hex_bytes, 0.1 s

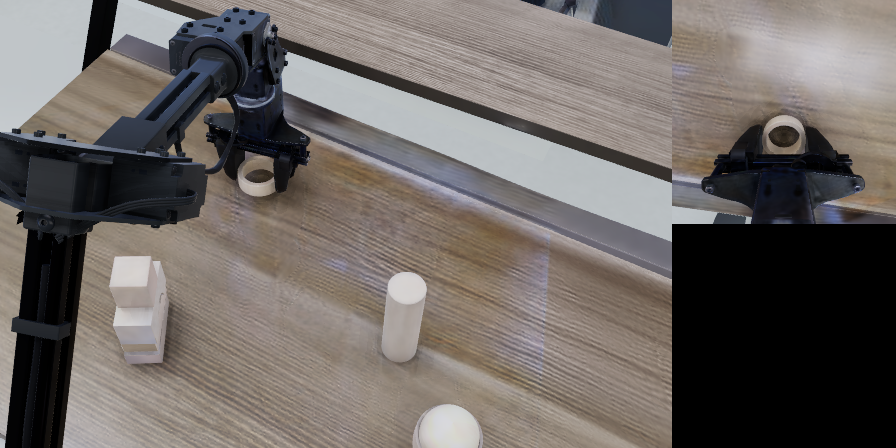R -74 561 506, 0 100 -2, -95 0 31, 41. Camera 588, 0 79 62, 100 0 0

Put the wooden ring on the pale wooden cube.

8F18217217F97F97A1745
